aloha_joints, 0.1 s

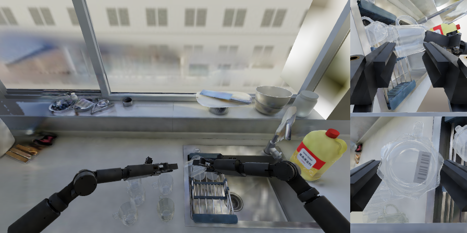R joints -74 65 67 -93 63 54 20, 573 -119 140, 46 68 -58, 9 -68 -73, 66. L joints -99 -83 132 -97 -49 38 -23, 542 10 168, 36 -86 -36, -28 -47 83, 33. Torso joints 309. Base. Camera 116 0 805, 78 -1 -63, 0 -100 0
[-1.725, -1.455, 2.306, -1.689, -0.854, 0.670, -0.398, 0.43, -1.292, 1.143, 1.173, -1.621, 1.095, 0.940, 0.350, 0.85, 0.309, 0.000, 0.000, 0.000]

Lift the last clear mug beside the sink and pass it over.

[-1.727, -1.470, 2.327, -1.717, -0.725, 0.732, -0.487, 0.46, -1.245, 1.135, 1.131, -1.615, 1.046, 0.972, 0.289, 0.33, 0.309, 0.000, 0.000, 0.000]
